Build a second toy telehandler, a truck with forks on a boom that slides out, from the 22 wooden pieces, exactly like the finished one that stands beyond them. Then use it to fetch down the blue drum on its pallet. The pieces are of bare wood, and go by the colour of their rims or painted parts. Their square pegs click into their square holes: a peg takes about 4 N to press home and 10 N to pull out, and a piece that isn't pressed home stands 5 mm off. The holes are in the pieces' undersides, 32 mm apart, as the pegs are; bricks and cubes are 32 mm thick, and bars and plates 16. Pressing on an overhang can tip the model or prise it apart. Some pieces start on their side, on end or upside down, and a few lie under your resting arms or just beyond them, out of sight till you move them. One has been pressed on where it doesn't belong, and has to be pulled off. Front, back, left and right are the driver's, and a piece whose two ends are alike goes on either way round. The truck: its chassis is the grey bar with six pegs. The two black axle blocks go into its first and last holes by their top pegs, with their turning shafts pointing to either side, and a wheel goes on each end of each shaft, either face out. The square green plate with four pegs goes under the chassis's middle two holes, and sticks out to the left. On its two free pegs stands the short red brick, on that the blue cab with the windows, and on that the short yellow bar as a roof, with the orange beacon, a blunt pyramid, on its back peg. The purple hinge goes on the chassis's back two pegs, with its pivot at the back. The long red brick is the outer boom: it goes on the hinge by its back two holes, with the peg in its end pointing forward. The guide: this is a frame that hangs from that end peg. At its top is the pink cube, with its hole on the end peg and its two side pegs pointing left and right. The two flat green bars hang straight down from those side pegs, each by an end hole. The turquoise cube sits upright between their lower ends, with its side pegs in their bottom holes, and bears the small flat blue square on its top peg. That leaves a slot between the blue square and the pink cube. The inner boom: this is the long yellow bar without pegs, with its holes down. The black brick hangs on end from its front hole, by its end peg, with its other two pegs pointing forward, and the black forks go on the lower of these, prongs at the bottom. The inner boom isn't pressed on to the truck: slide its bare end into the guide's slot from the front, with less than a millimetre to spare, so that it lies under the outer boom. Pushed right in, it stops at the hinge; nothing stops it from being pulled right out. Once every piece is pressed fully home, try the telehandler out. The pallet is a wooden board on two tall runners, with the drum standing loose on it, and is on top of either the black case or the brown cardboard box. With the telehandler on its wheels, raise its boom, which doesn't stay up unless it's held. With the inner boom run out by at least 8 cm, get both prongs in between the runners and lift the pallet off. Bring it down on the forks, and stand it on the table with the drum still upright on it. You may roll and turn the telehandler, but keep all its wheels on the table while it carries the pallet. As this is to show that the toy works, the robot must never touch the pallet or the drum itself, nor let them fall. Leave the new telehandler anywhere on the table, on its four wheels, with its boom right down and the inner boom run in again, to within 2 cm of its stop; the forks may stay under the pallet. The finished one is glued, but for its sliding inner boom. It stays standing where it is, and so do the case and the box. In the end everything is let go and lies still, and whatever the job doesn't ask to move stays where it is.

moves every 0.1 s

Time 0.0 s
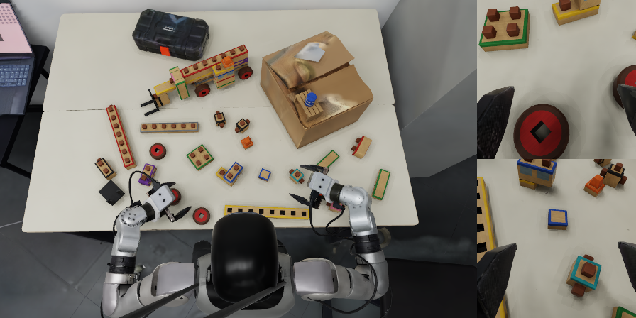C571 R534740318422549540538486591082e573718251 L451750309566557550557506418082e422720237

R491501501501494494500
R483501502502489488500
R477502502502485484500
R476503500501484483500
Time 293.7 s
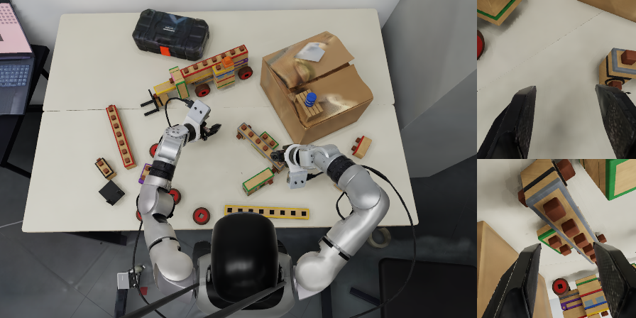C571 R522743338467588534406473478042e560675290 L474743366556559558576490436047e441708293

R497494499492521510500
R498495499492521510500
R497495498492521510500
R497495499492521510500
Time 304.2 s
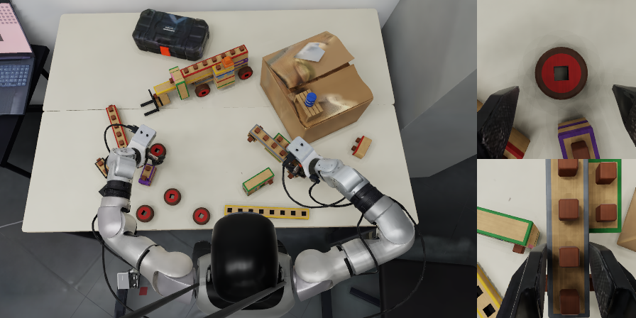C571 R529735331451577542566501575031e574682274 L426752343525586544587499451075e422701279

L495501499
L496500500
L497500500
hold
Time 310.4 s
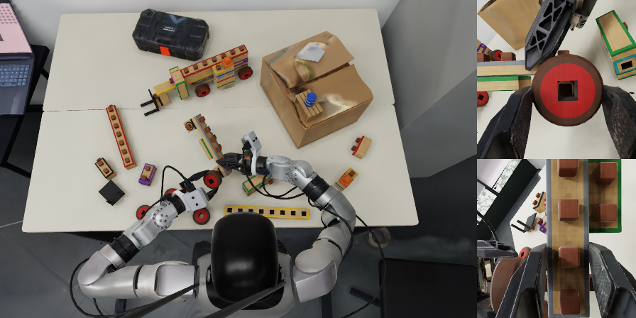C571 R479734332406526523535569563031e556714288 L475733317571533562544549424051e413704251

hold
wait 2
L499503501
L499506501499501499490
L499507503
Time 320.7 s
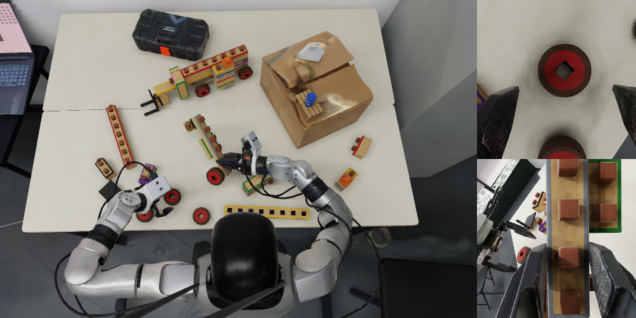C571 R479735332407527523536568564031e555717288 L438753307541587528556500417075e413688252

hold
L500499502
hold
hold
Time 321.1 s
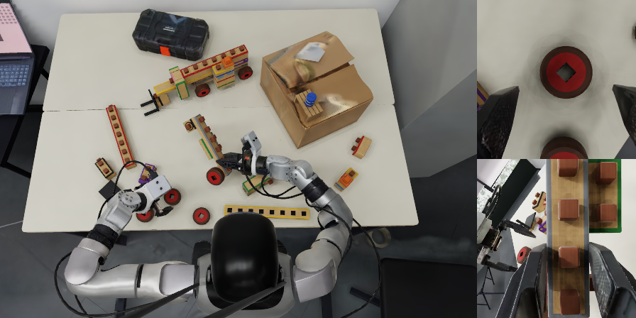C571 R479735332407527523536568564031e555717288 L439752308541587529556501417075e413688252

L500502498
hold
hold
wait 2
L503507502
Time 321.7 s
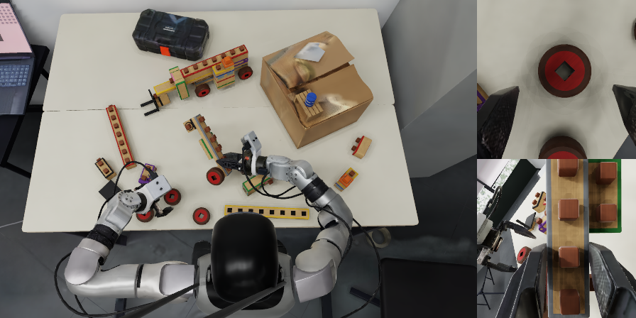C571 R479735332407527523536568564031e555717288 L439753307542587528556500417075e413689252

L506513505
L506517506
L504518503
L502516502
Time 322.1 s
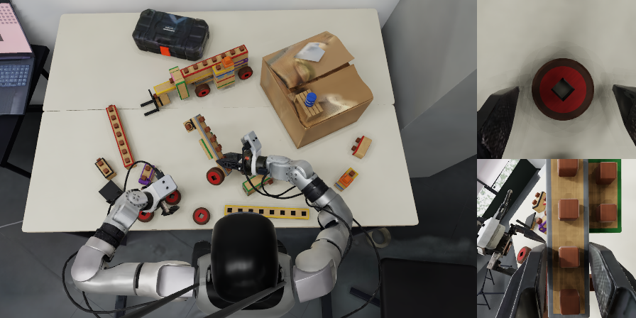C571 R479735332407527523536568564031e555717288 L442757309543586528556499417075e413696254

L502512503
L500508503
L500506503
L499503502501500502460
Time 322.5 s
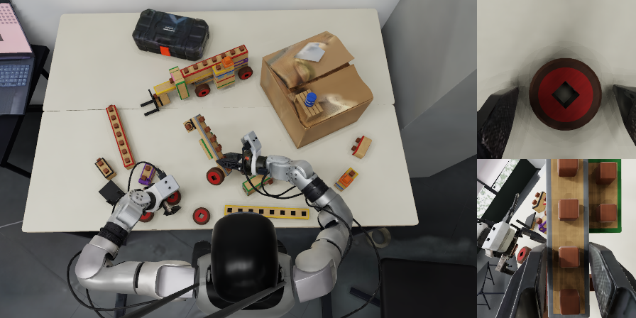C571 R479735332407527523536568564031e555717288 L442761310542587527557499418068e413700255

L500500502501500501460
L499499502501500501460
L500499501501501501460
L500499501501501501460
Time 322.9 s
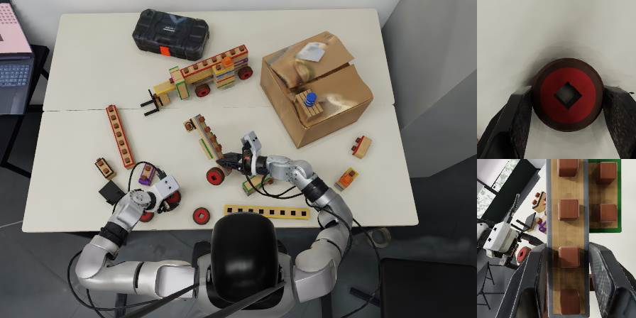C571 R479735332407527523536568564031e555717288 L442761310541587528557499418051e413700255

L500499501501501501460
R503497485499495502490 L499491500
R505493470499490503490 L499483500
R505491468499488503490 L500481499
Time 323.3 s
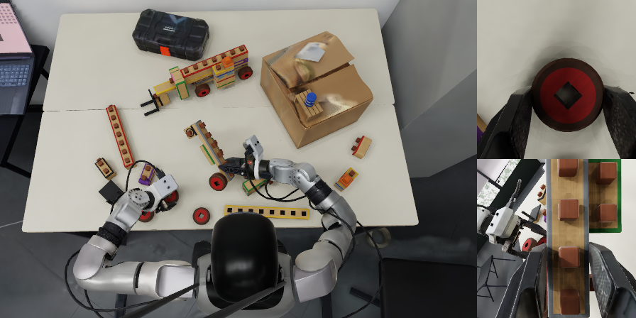C571 R481734326405526517531569566031e558717285 L441758310539588529556502417051e413697254

R506489467500488503490 L505474502502502498490
R511491467500489502490 L507466504505503497490
R513493467499490502490 L509463506506504497490
R514494468499491501490 L513461507508506496490
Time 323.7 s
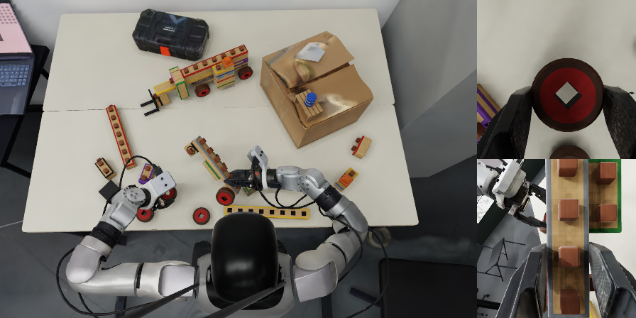C571 R485732316403525506522569569031e564715282 L441748311540586531553506416051e413689253

R517496470500492500490 L515458509510507496490
R519498471500493498490 L514458508510507496490
R510497481500495499490 L517452512513509495490
R503498491e502502495 L516445516517509497490
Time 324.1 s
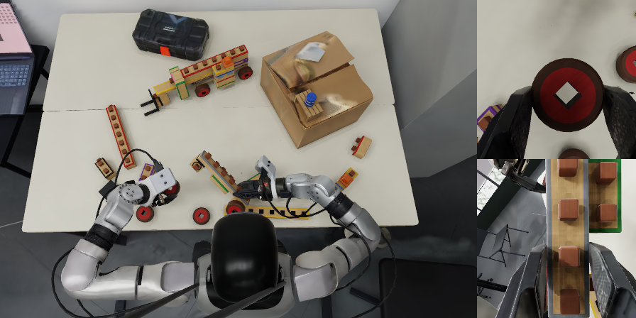C571 R490732308404528499519567571031e569712277 L446737312546582534548509413051e414685251

R500499497e499505498 L510453510515508500490
L510457506514509501490
R502501501 L510458503514510501490
L508466503512508501490
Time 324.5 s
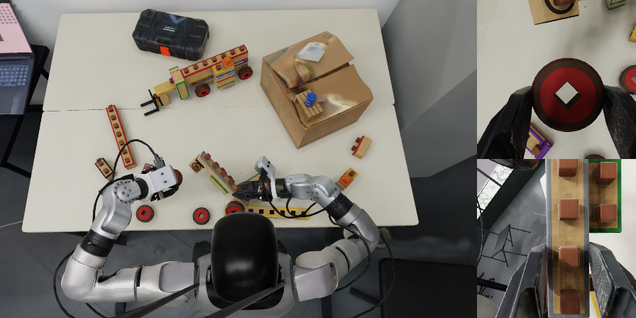C571 R490731307404527498518568571031e568713277 L450720314551575542536526410051e413688249

L509469501513508501490
L512468500515510501490
L514469499517512502490
L515473499518513503490
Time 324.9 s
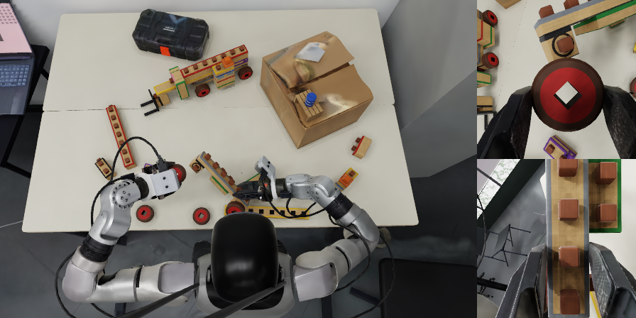C571 R490731307404527498518568571031e568713277 L455710314556568548524542412051e413690248

L515481499517513503490
L515486499517514504490
L514494500517513505490
L515501501517513506490
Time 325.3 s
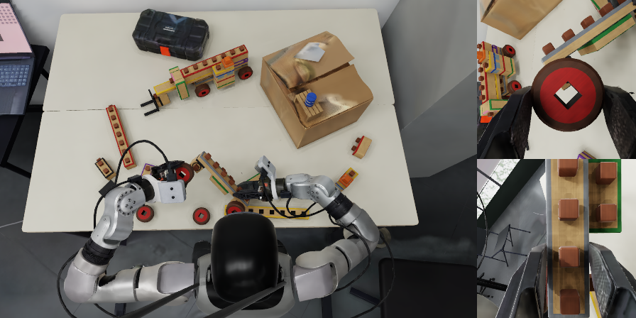C571 R490731307404527498518568571031e568713277 L460706313560562551509558419051e412692248

L510503501511508504490
L507506501507506503490
L504507502505504502490
L504508503505504502490
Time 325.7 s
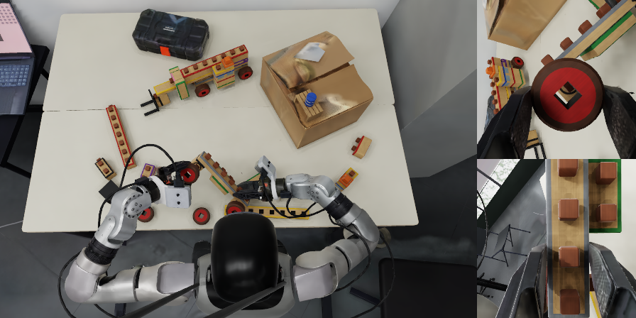C571 R490731307404527498518568571031e568713277 L464708314562559552497568427051e412693247

L504508502505503501490
L504508502504503501490
L503508502504503501490
L503508502503503502490
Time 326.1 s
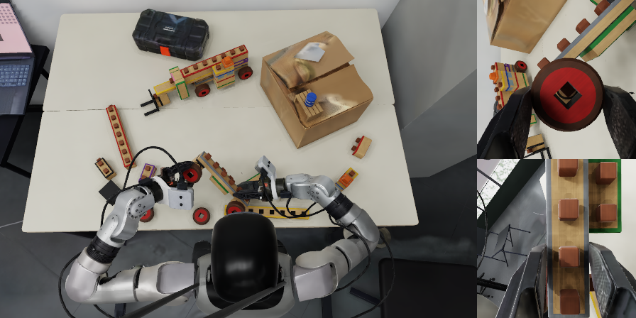C571 R490731307404527498518568571031e568713277 L465710315563557553494571430051e412694247

L502504501502502501490
L501502501
hold
hold
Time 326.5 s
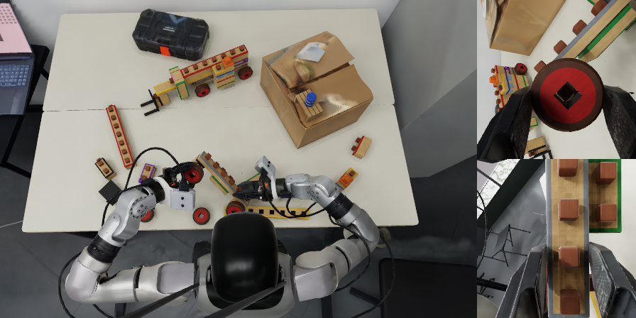C571 R490731307404527498518568571031e568713277 L466711315563557552492572431051e412693248

hold
hold
L499503503501499499490
L499505505501498498490
L499506505
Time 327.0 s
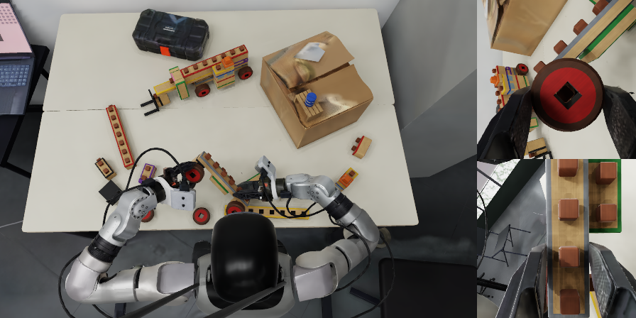C571 R490731307404527498518568571031e568713277 L466712315564556553493573432051e412693248

L499505505
L499505504
L499504504
L499503504
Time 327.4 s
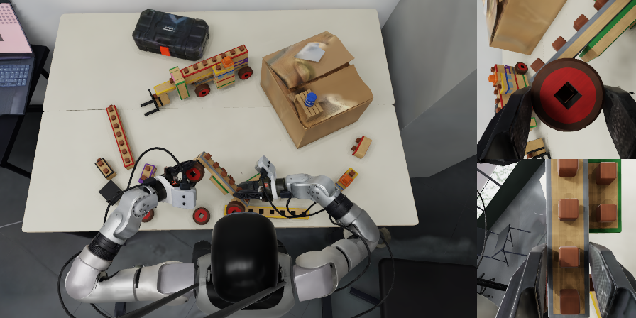C571 R490731307404527498518568571031e568713277 L466714317564555554494573432051e412693249

L500503504
L500504505
L500503504
L499502502
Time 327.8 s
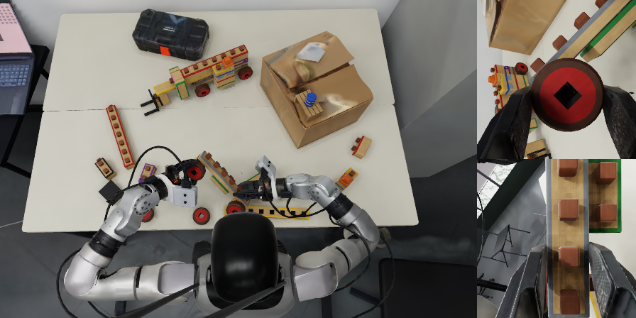C571 R490732308404527499519568571031e568713277 L466715318564555554493573432051e413691250

L498501501
hold
hold
hold
hold
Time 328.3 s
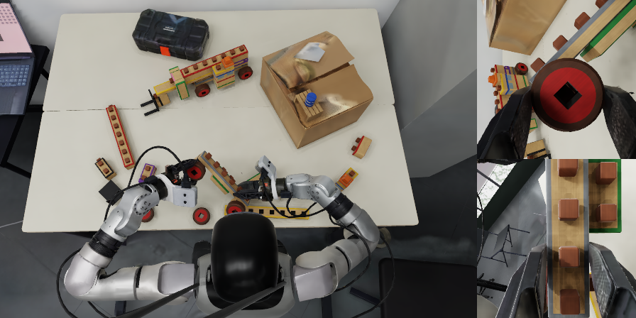C571 R491732308404527499519568571031e568713277 L466715318564555554494573432051e413691250

hold
hold
hold
hold
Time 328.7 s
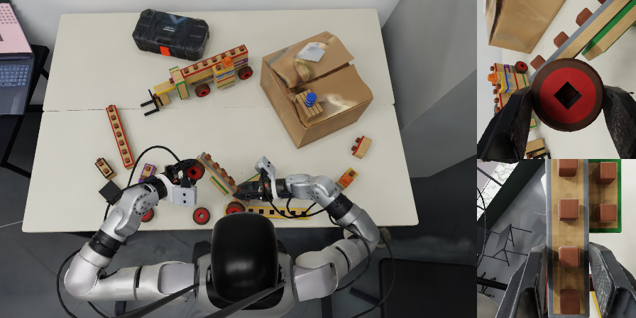C571 R490731307404527498517568571031e568713277 L466715318563555554494573432051e413691250

hold
hold
L499500501499500499490
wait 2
L500501501
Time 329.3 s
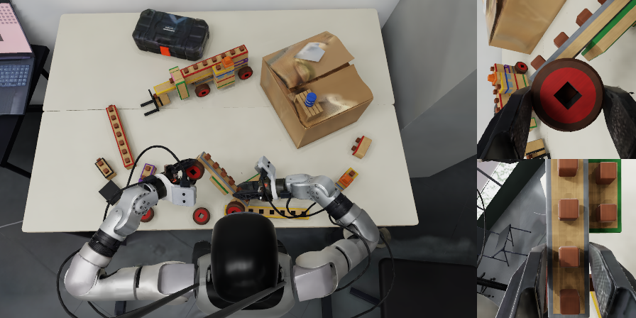C571 R490731307404527498518568571031e568713277 L466715318564555554494573432051e413691250

L500503503
L500502502
hold
hold
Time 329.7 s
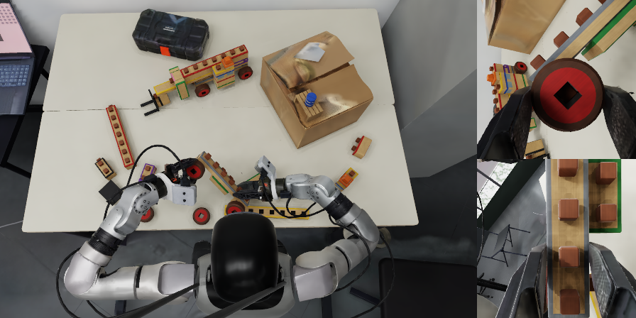C571 R490731307404527499518568571031e568713277 L466715319564555554494573432051e413690250

hold
R498495496499498503490 L499503502
R495490493499497505490 L499506504500499501490
R493486490499495507490 L498507504499498502490
R490481487499493510490 L496507503499497502490
